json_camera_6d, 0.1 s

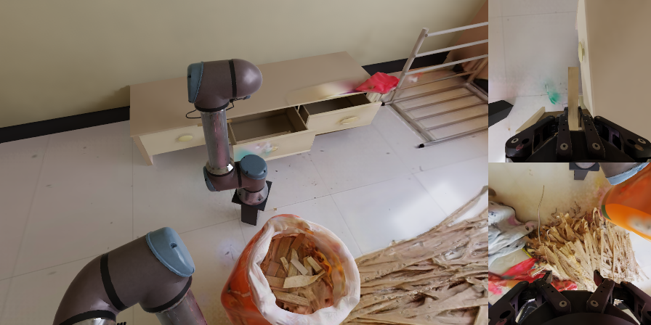R 151 626 307, 47 63 61, 27 -77 58, 88. L -170 -238 1406, 0 59 80, -18 -79 58, 23. Camera 1349, 0 -59 -81
{"right": {"position": [0.151, 0.626, 0.307], "rotation": [-0.838, 0.108, 0.535, 0.272, -0.768, 0.581], "gripper": 0.088}, "left": {"position": [-0.170, -0.238, 1.406], "rotation": [-0.983, 0.151, -0.107, -0.185, -0.791, 0.584], "gripper": 0.023}}

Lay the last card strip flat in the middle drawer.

{"right": {"position": [0.151, 0.626, 0.307], "rotation": [-0.838, 0.108, 0.535, 0.272, -0.768, 0.581], "gripper": 0.088}, "left": {"position": [-0.064, -0.253, 1.413], "rotation": [-0.978, 0.172, -0.122, -0.211, -0.786, 0.581], "gripper": 0.000}}
